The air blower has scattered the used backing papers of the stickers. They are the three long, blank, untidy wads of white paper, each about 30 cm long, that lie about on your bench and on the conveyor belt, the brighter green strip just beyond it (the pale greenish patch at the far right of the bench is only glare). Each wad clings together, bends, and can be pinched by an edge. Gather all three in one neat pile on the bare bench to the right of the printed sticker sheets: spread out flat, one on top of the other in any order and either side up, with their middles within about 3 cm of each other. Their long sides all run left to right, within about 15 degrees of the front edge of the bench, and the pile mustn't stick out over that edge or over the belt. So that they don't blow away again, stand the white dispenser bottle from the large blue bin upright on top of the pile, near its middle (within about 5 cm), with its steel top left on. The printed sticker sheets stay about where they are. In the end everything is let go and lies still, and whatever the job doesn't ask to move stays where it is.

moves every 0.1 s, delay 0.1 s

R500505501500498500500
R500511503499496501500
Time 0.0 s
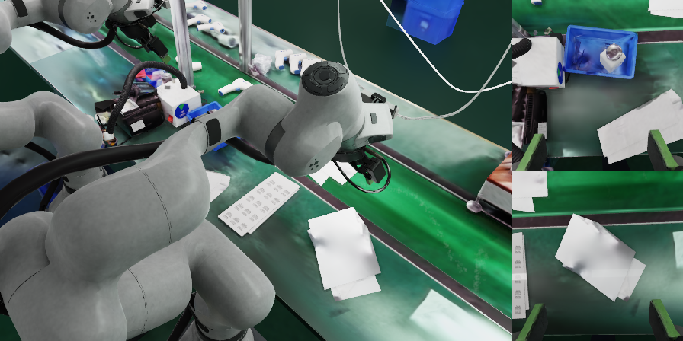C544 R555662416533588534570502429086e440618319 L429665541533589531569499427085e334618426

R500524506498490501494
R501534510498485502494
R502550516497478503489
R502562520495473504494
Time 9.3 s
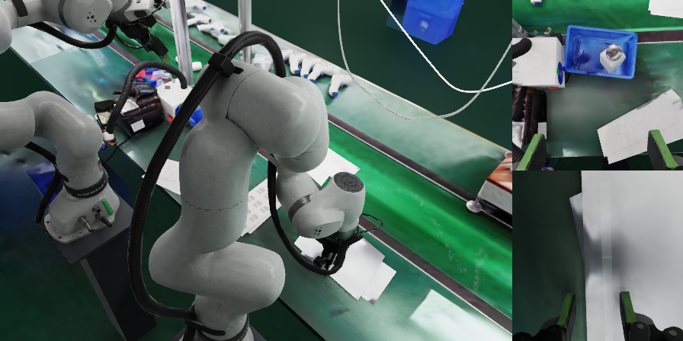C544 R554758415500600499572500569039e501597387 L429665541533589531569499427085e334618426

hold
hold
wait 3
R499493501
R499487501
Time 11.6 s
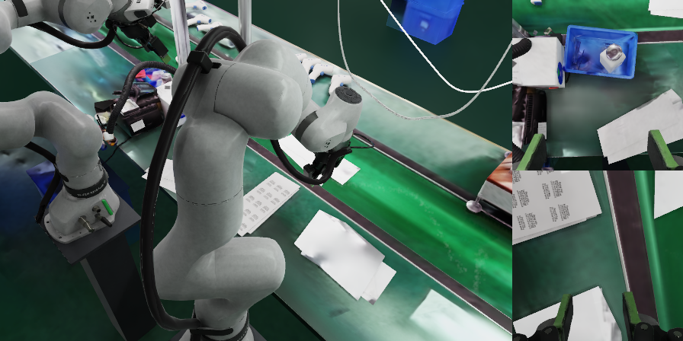C544 R549732480491599515583499556044e492600396 L429665541533589531569499427085e334618426

R509511591502508501500
R510511591502509501500
R510512590502509502500
R510512589502510502500e515550552
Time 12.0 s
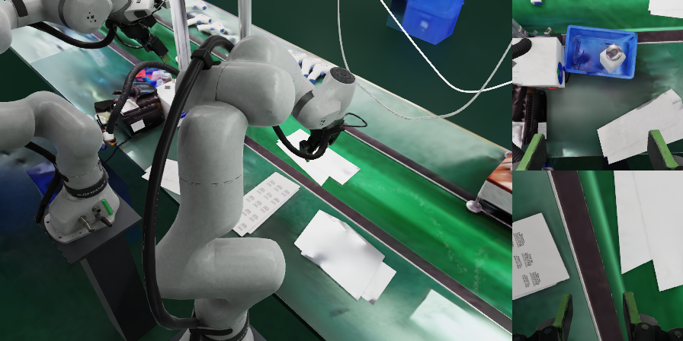C544 R548731506490598519586499551045e491609411 L429665541533589531569499427085e334618426

R511513579502509502500e516548545
R511513569502508502500
R511512553501507501500
R510511541501506501500
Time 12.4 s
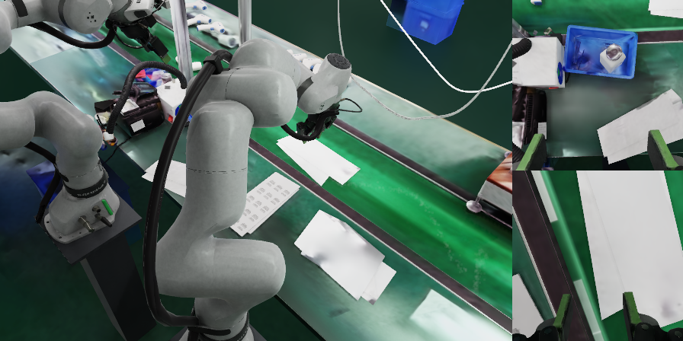C544 R548732527489597523589499546045e494619422 L429665541533589531569499427085e334618426

R508510527500505500500
R507509516500504500500
R507508509500503500500
R506508505
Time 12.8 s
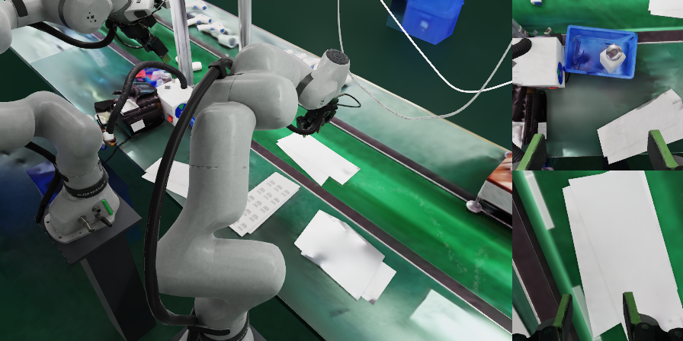C544 R548733534490597524590498544045e495624426 L429665541533589531569499427085e334618426

R506507504
R505507504
R505507503
R503506503
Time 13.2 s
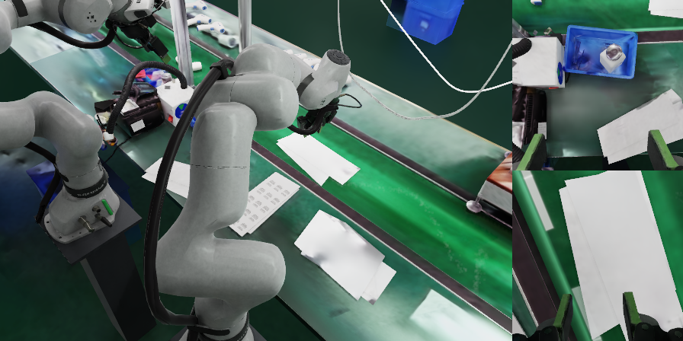C544 R549733535490597524590499543045e495625427 L429665541533589531569499427085e334618426

R502503502
hold
hold
R499498500
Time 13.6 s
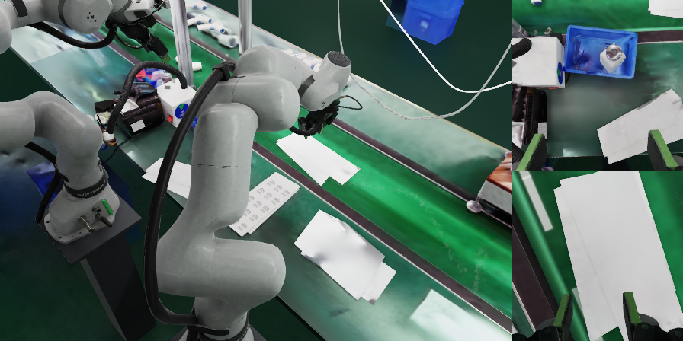C544 R550735536490597524591499542045e496627428 L429665541533589531569499427085e334618426

R499499499
R499499498
R499499498
R499499498
R499499498
R499499498
R499499498
R499499498
R499499498
R499499498
R499499498
R499499498
R499499498
R498505497498500500500
R497510496497499499500
R496523494493499497500
R495535492489498495500
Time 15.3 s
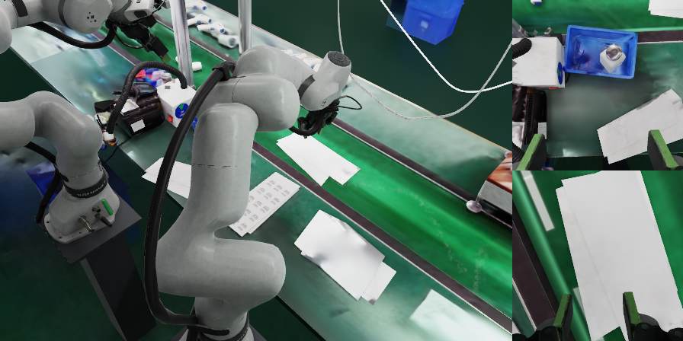C544 R549735535489597523591500542045e496627428 L429665541533589531569499427085e334618426

R495547491486498493500
R497554492484497491500
R501550495486498491500
R504545499488498491500
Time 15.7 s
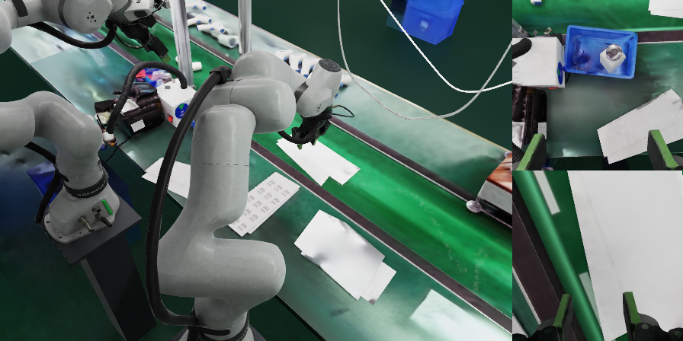C544 R545746531491599512590503543045e494631431 L429665541533589531569499427085e334618426

R506539501490498491500
R507533501491498492500
R508525503493498492500
R509521504495499493500
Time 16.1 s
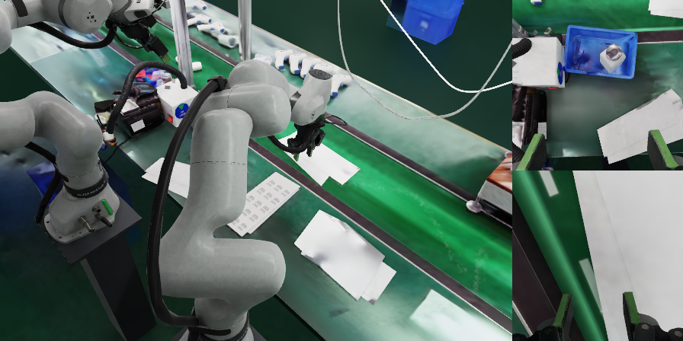C544 R543757529494600504590504544045e492638435 L429665541533589531569499427085e334618426

R509518504496499494500
R509516504497499495500
R509516504497499495500
R508514505498499495500
